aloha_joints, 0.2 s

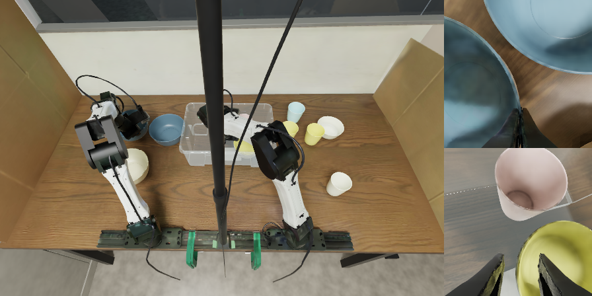R joints 40 121 95 -49 38 49, 422 -43 106, 54 -35 -76, -33 -92 19, 29. L joints 22 121 95 -50 16 72, 439 393 79, 32 -16 -93, -75 -65 -14, 3. Camera -190 -15 882, 56 3 -83, 2 -100 -2
[0.391, 2.107, 1.660, -0.868, 0.287, 1.258, 0.04, 0.701, 2.119, 1.663, -0.849, 0.670, 0.857, 0.31]

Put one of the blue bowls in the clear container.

[0.383, 2.051, 1.843, -1.015, 0.285, 1.248, 0.00, 0.669, 2.003, 1.706, -0.949, 0.657, 0.826, 0.32]
